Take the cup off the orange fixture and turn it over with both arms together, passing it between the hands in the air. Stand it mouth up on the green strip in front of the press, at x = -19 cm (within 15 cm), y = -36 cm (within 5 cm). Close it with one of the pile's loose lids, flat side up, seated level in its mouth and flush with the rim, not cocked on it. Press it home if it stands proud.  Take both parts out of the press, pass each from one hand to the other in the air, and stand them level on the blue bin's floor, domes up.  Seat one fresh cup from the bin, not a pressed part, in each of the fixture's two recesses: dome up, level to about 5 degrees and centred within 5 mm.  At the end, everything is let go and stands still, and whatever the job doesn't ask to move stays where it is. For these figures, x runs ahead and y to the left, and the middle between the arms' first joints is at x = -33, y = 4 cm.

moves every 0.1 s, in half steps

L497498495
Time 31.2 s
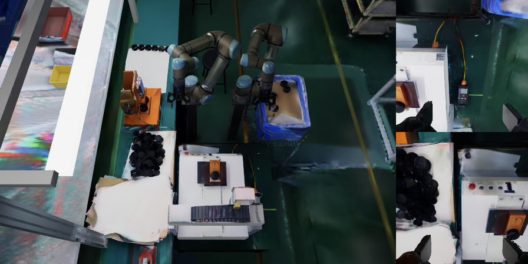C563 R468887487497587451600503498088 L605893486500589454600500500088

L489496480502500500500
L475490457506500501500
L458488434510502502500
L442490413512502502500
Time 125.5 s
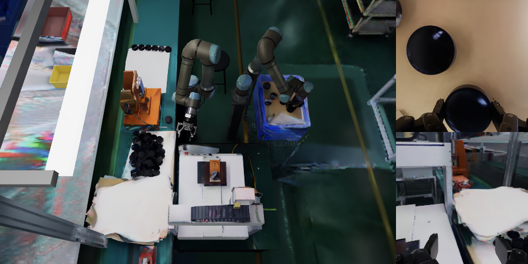C563 R475926449475534409404500527073 L690989548489599500599511499062

hold
L500504500
hold
L500504502
L500500500
hold
L498498500
hold
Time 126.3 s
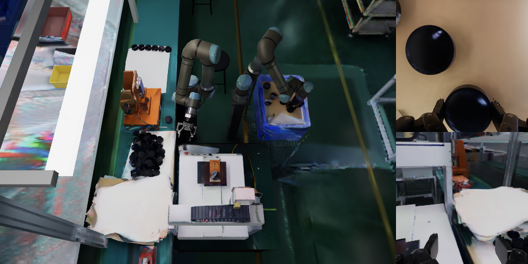C563 R475926449475534409404500527073 L690989548489599500599511499062

L500498500500500500514
L500498500500500500513
L500494500500500500513
L500490500500500500506
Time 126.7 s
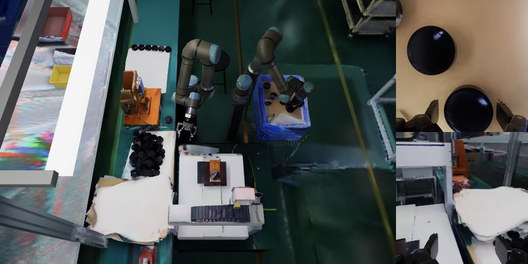C563 R475926449475534409404500527073 L690989549489599500599511499075

L502444500
L502400500
L502414498
L500466500
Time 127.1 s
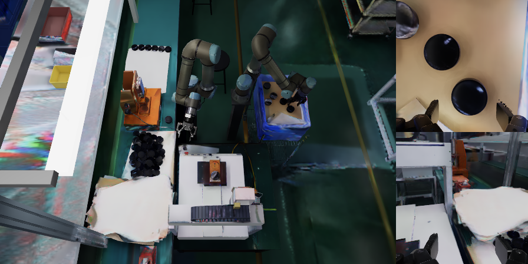C563 R475926449475534409404500527073 L690976548489599500599511499075

L500502500
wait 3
L492498509
L470490533501500496500
L438482565499500494500
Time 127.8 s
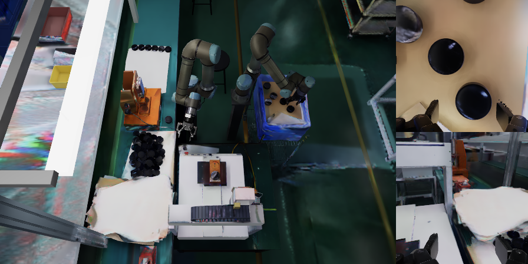C563 R475926449475534409404500527073 L687975552490600500600510499075

L412480590500500490500
L397490604498500489500
L393502606500500490500
L401514595500500490500
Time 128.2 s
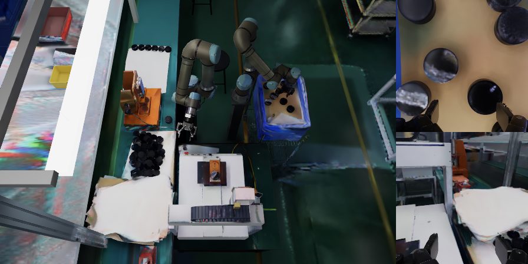C563 R475926449475534409404500527073 L669974570497600500600503499075

L418520575501500492500
L447518550499500494500
L476508522
L495502505
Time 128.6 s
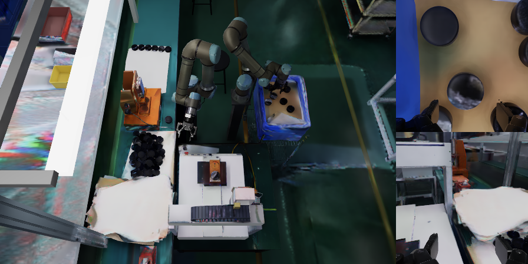C563 R475926449475534409404500527073 L660977579500600500600500499075

hold
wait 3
L502516502
L503552509
L499584518
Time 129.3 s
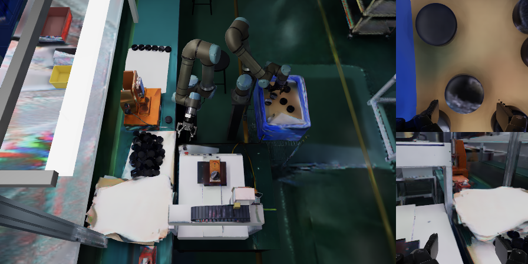C563 R475926449475534409404500527073 L660982579500600499600500499075

L495578519
L494540513
L497510504
hold
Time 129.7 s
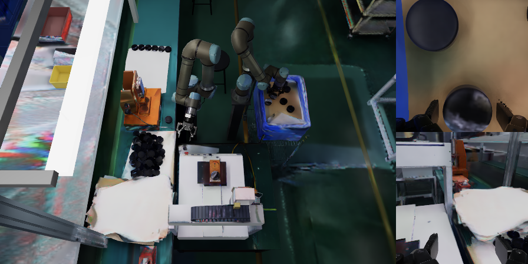C563 R475926449475534409404500527073 L659990581500600500600500499075

hold
hold
L500500500500500500474
L500500500500500500474
L500500500500500500474
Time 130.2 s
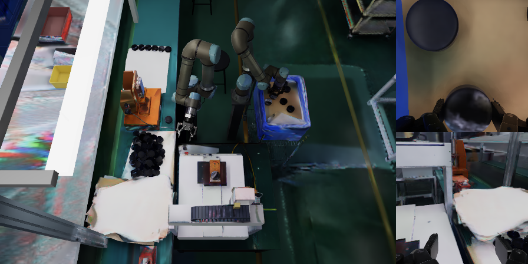C563 R475926449475534409404500527073 L659990581500600500600500499061

L500500500500500500487
L500500500500500500488
L500500500500500500488
L500456500
L500410500
L502374498
